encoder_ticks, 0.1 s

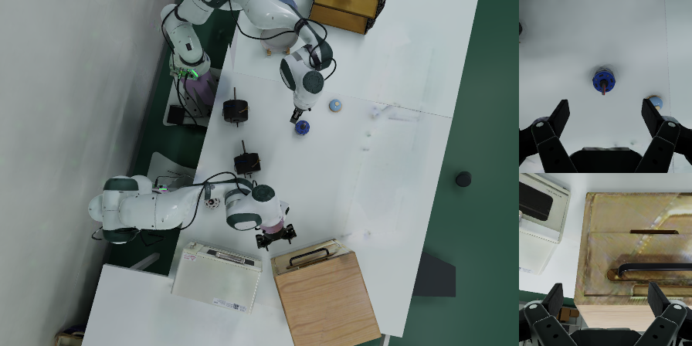R joints 1 0 11 -102 -40 111 -97, 629 -389 347, 33 -55 -77, 85 52 0, 88. L joints 39 44 -90 -88 43 89 147, 583 174 264, 0 0 -100, 22 97 0, 87. Camera 503 -193 1554, -1 5 -100, 97 25 0
2054,2050,2176,889,1589,3306,947,88,2488,2550,1027,1050,2538,3055,3720,87

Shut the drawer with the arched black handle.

done
